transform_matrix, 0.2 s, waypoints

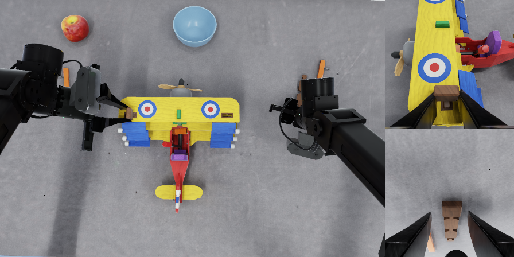R 445 -281 30, 46 -12 -88, 26 97 0, 39. L 385 136 160, 9 -75 -65, -98 3 -18, 23. Camera 145 -8 766, 32 0 -95, 1 -100 0
right matrix: -0.850 0.262 0.457 0.445 0.232 0.965 -0.121 -0.281 -0.473 0.003 -0.881 0.030; gripper: 0.039
left matrix: -0.157 -0.983 0.093 0.385 -0.655 0.034 -0.755 0.136 0.739 -0.179 -0.650 0.160; gripper: 0.023

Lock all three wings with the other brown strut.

right matrix: -0.848 0.267 0.457 0.453 0.239 0.964 -0.120 -0.283 -0.473 0.007 -0.881 0.016
left matrix: -0.162 -0.983 0.092 0.385 -0.654 0.037 -0.755 0.136 0.739 -0.182 -0.649 0.160; gripper: 0.011
